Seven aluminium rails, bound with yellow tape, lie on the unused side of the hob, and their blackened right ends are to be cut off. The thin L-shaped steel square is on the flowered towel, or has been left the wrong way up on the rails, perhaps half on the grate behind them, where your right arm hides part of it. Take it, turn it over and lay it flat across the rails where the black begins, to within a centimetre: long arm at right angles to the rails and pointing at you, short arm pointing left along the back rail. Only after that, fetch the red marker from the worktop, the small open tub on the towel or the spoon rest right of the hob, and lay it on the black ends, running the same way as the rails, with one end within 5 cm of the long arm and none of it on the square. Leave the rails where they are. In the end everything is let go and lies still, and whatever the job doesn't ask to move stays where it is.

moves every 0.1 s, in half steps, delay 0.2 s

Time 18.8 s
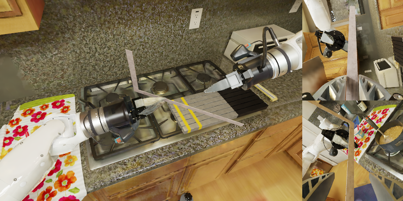C546 R544584335410540484519571568046e624545271 L514590336596488526503595532016e413601240

R501504464488490510500 L468480499536510496490
R474516473493496506500e515518499 L472482500533508497490
R452522480e511514500 L477484500529508498490e513490528
R446516478 L482486502522506498490e510482525
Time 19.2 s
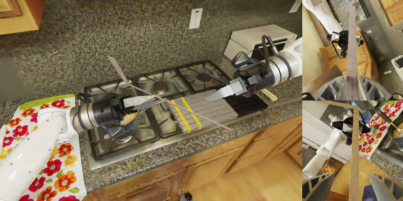C546 R542586329409534477513576564046e626547271 L508587336597481515508583555016e416604245

R469508486 L490494503511504500490
R476508491
R473510492
R472510489
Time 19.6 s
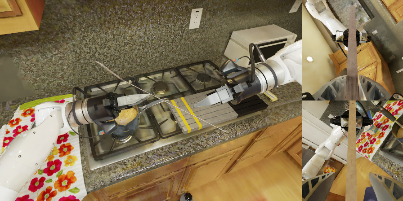C546 R535588327409533477512576564046e627549271 L505585336597478510511577562016e418603248

R478508492 Le496482499
R483506494 Le496478500
R485506494
R485506494
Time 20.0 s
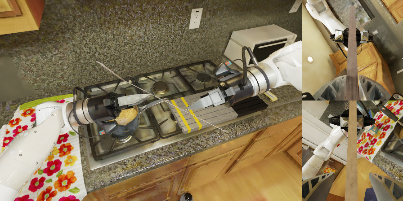C546 R530590325409533477511576564046e627548271 L506585336597479510511577562016e418601249

R485506494
R485506494
R491504496
R496502499 Le496482499
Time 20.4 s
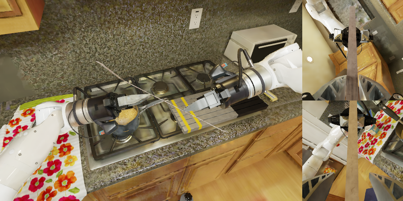C546 R527591325409533477511576564046e626548272 L505585336597479510511578562016e417600249

Le496484499
hold
hold
hold
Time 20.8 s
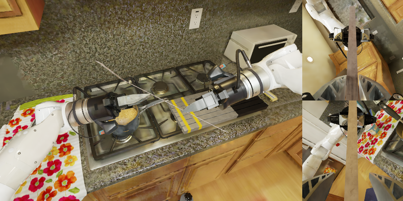C546 R527591324409533477511576564046e626548272 L505584336597478510511577562016e417599249

hold
hold
hold
hold
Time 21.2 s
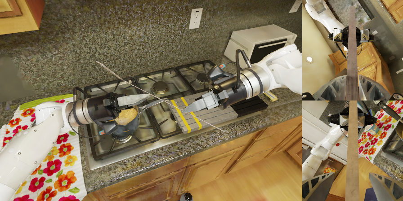C546 R527591325409533477511576564046e626548272 L505585336597478510511578562016e417599249

hold
hold
R500500500500500500460
R500500500500500500460
R500500500500500500469
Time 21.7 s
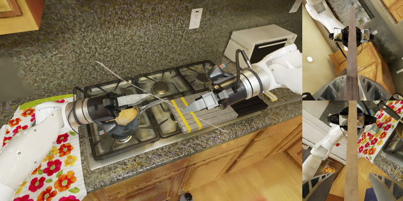C546 R527591325409533477511576564032e626548272 L505585336597478510511577562016e417598249

R500500500500500500485
R500500500500500500485
R500500500500500500485
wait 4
L500500500500500500515
L500500500500500500515
L500502500500500500512
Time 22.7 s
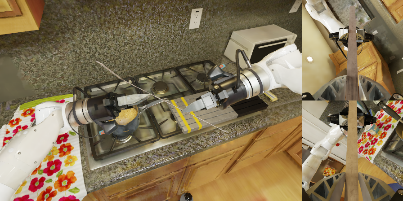C546 R527591325409533477511576564017e626548272 L505585336597478510511577562023e417598249

hold
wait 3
L472508496499498497506
L443514493496496494506
L425518495494494493500
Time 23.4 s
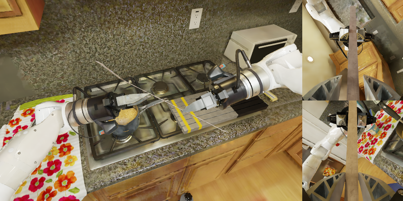C546 R527591325409533477511576564017e626548272 L504585335597477510512577563032e417599248

L453512495495496496500
R527496508501502498490 L459508495487492489500
R556494517502504494490 L450508490478488479500
R564506528506512489490 L443512487474484473500
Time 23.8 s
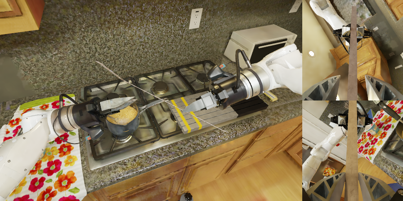C546 R530591325409535477513576564017e626548270 L491587334594471517515581557035e413601240

R559518531509518486490 L449508487474484473500
R556526527508518484490e495478462 L454508485476484474500
R552526526508518484490e488472463 L454506487476484474500
R552530526509518482490 L454508487473484475500
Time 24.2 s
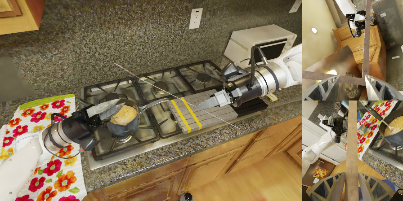C546 R540594330411543487525571566017e627546266 L482588332585459532524585546035e410602229

R553528524509518482490 L454506487474484473500
R553528524509518482490 L452508484474484473505
R553530524511518483490 L454510485474486473505
R553530524510518485490 L454508487476484474500
